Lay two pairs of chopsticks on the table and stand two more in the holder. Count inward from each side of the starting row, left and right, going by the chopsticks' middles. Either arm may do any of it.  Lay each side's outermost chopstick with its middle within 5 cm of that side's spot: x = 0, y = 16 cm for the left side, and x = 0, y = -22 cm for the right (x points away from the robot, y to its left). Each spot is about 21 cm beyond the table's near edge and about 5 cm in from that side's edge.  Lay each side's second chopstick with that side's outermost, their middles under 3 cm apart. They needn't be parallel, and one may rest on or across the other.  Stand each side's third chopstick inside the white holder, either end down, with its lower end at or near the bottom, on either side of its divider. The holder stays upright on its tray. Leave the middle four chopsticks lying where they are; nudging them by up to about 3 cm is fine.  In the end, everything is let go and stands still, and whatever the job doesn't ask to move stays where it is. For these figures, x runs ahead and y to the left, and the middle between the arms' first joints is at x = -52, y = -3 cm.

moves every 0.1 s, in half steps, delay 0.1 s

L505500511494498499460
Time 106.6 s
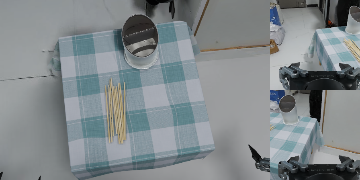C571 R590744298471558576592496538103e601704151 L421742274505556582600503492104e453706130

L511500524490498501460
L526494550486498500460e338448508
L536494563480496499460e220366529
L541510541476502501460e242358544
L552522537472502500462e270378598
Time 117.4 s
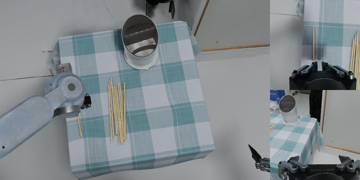C571 R590744298471558576592496538103e601704151 L455776327496599513598502517013e399668256

L562500490500508500500
L572502487500510500500
L552504486500508498500
L538506489500504500500
L535508492500504500500
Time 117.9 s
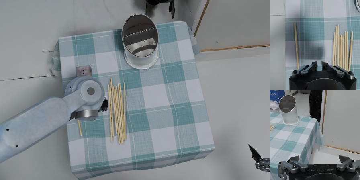C571 R590744298471558576592496538103e601704151 L467776325496599514599502512013e404669260

L537508491500506500500
L527508491
L523506493500504500500
L519506494
L515504496
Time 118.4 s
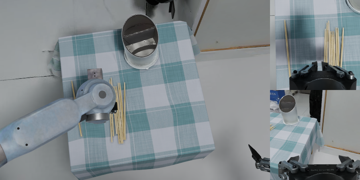C571 R590744298471558576592496538103e601704151 L474777324497599514600502509013e406670263

L515504496
L511504495500502500500
L509508495
L509512495
L507510495
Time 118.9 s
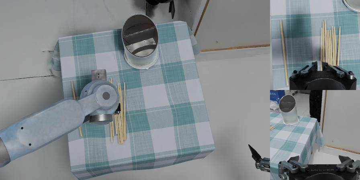C571 R590744298471558576592496538103e601704151 L476778323497599514600502508013e407671263

L502504498
hold
hold
L500506500
L500510500
L500512500
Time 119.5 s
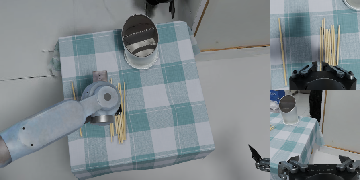C571 R590744298471558576592496538103e601704151 L476779323497599514600502508013e408671264

L502512500
L502512500
L500510498
L500510498
L500508500
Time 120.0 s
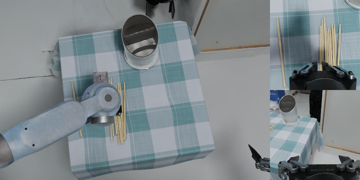C571 R590744298471558576592496538103e601704151 L476781323497599514600502508013e408672264

L502506498500500500495
L504502499500500500495
L504502499500500500493
L504502499500500500495
L502494498
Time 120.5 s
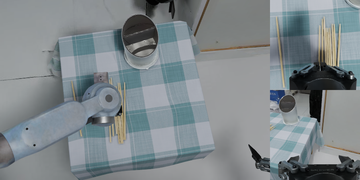C571 R590744298471558576592496538103e601704151 L477782323497599514600502508004e409672264

L500486498
L502470500
L500458502500500500504
L502470502
L502488502
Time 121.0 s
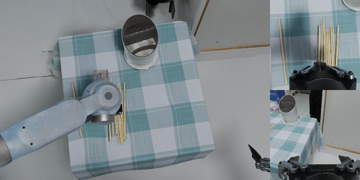C571 R590744298471558576592496538103e601704151 L477776324497599513600502508004e408670264

hold
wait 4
L483500504500496500500
L465500510500492500500
L444502515500490500500
L433506520500488500500
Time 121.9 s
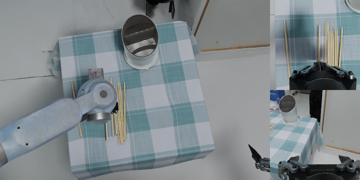C571 R590744298471558576592496538103e601704151 L471776324497599513599502511004e405670262

L431508522502488500500
L456506515502492500500e484510482
L465508510500494500500e490512485
L469512508
L462512511500494500500
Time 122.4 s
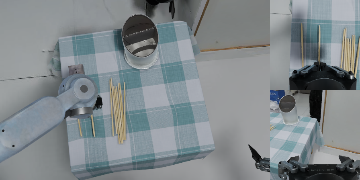C571 R590744298471558576592496538103e601704151 L459778328496599513598501518004e401670257

L471512508500494502500
L477510505
L481508504500496500500
L481508504
L486506502
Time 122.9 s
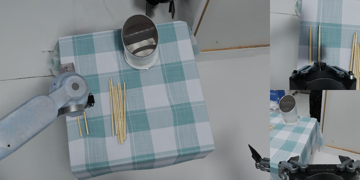C571 R590744298471558576592496538103e601704151 L454780329496599513598501521004e400671256

L490510503
L492514501
L494514501
L496510499500498500514
L498504500500498500509
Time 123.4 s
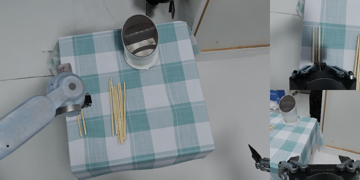C571 R590744298471558576592496538103e601704151 L452781329496599513598501522006e400671255

L500502500500500500506e503490506
Le503488506
hold
L504500502
L504500502
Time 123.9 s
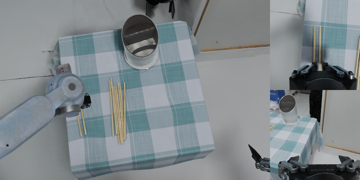C571 R590744298471558576592496538103e601704151 L452782329496599512598501522013e400670256

hold
hold
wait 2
L500492502
L502482502
L525470513500506502500
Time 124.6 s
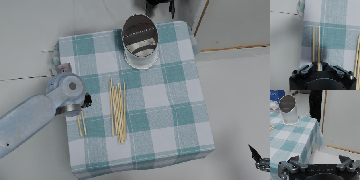C571 R590744298471558576592496538103e601704151 L453780330496599513597501522013e401669257

L549462524500510500500
L566474535502512500500
L560492536502510500500
L553504529500508500500
L534504518
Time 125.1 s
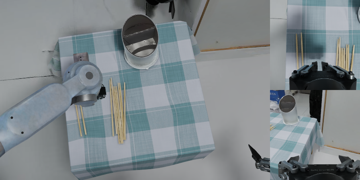C571 R590744298471558576592496538103e601704151 L467776337496599514599502514013e408669264

L527506513500504500500
L525508513500506500500
L527508511
L519508510500504500500
L515506508
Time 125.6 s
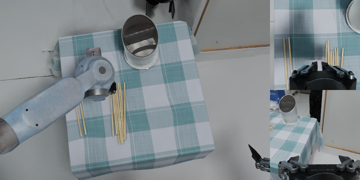C571 R590744298471558576592496538103e601704151 L473777340497599514599501510013e414670269

L511504505
L511504505
L511504505498502502500
L508504503
L506508501
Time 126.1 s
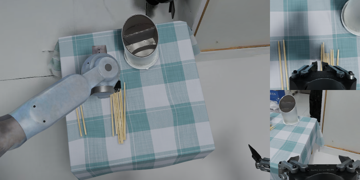C571 R590744298471558576592496538103e601704151 L476777342497599513600502509013e416671270

L502510500
L502510498
L500506498
L498504498
hold
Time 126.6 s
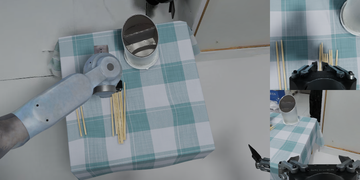C571 R590744298471558576592496538103e601704151 L476779342497599513600502509013e418671271

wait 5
L500504502
L500508502
L500508500
L500508500
L500508500
L502508500
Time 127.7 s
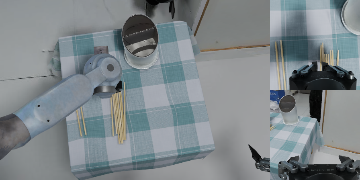C571 R590744298471558576592496538103e601704151 L476780342497599513600502509013e418672271

L502506500
L502506500e501490504
L500506500e501488504
hold
hold
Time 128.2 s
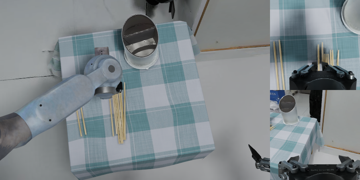C571 R590744298471558576592496538103e601704151 L476782342497599513600502509013e419671272

hold
hold
hold
L500502500500500500495
L504500501500500500495
L504500501500500500493
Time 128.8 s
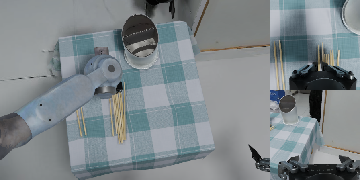C571 R590744298471558576592496538103e601704151 L476782342497599513600502509009e419671272

L504500499500500498495
L502492500
L498484500
L500468500
L500456502502500500504
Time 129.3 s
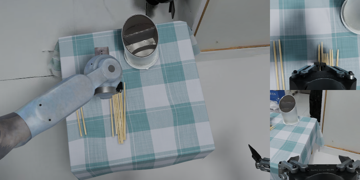C571 R590744298471558576592496538103e601704151 L477780341497599513600502509004e418670272

L501468504
L504484502
L502496500
hold
L500496502
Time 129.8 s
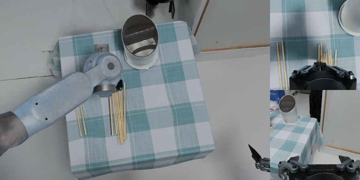C571 R590744298471558576592496538103e601704151 L477776342497599513600502509004e417668271

L500496502
L500496502
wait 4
L500484500506502499500
L500468500512502498500
L502434502527506495500
L506408501535508494500
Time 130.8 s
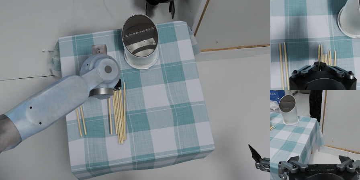C571 R590744298471558576592496538103e601704151 L476769343498597524600500508004e411666267

L510392499537510493500
L518388502539510493500
L517388510539510493500e452496448
L522388515539510493500e460506453
L523394523537508493500
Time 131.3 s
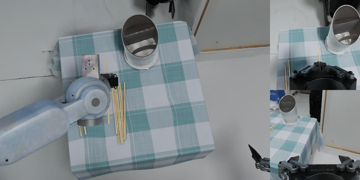C571 R590744298471558576592496538103e601704151 L478740347506583556600493500004e398661256

L527396528537510493500
L526402537539510493500
L525410543539508493500e490520483
L527426544537508495500e495530489
L529438544537508493500
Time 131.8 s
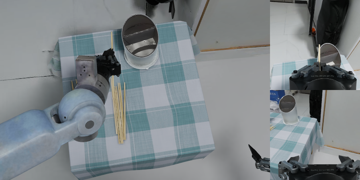C571 R590744298471558576592496538103e601704151 L484715358515557581599490489004e394662250

L527452542537506493500
L523462543537506495500
L525478543535508494500
L523490539531506496500
L515504526518504498500e513536508
